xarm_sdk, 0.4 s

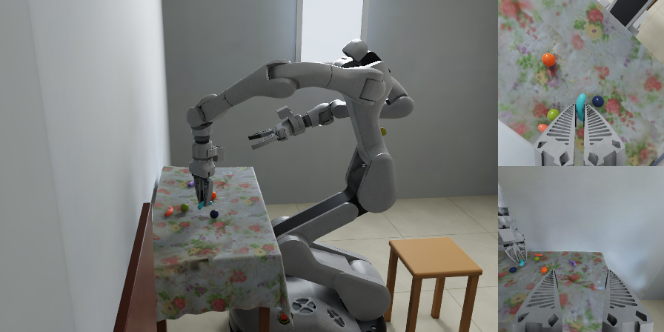R 358 -258 172, 93 0 -36, 1 -100 1, 119. L 577 88 51, 1 0 -100, -66 76 -1, 19. Camera 573 1787 811, -9 -93 -34, -100 10 0
right.set_servo_cartesian([358.4, -258.4, 171.7, 177.8, -69.2, 2.6])
right.set_gripper_position(842)
left.set_servo_cartesian([577.1, 88.2, 50.7, -179.6, 0.3, -139.0])
left.set_gripper_position(134)

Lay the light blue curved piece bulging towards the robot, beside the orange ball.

left.set_servo_cartesian([570.9, 78.0, 65.1, -178.6, 1.2, -156.5])
left.set_gripper_position(92)
